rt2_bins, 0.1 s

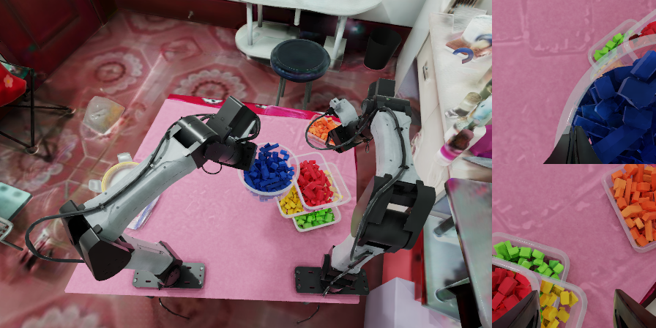R 357 -243 190, 37 30 -88, 57 -82 -4, 51. L 250 17 253, 42 -30 -85, -37 -92 14, 3. Camera -153 -13 860, 53 4 -85, 4 -100 -2

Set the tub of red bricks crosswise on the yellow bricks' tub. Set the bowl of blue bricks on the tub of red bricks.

0 135 128 123 128 126 134 120 131 119 133 129 129 125 255
